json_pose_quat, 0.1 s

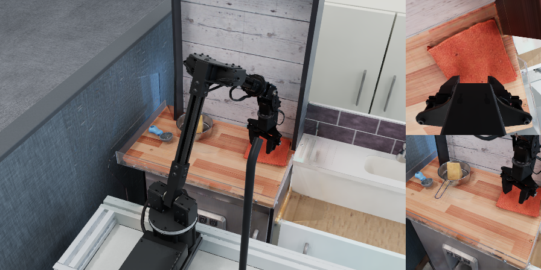R 350 -72 36, 2 0 -100, -34 -94 -1, 40. Camera -516 -294 767, 72 32 -62, 40 -92 -1
{"arm": {"position": [0.350, -0.072, 0.036], "rotation": [0.003, -0.985, 0.174, -0.011], "gripper": 0.040}}

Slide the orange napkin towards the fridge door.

{"arm": {"position": [0.348, -0.072, 0.018], "rotation": [0.002, -0.986, 0.169, -0.008], "gripper": 0.041}}
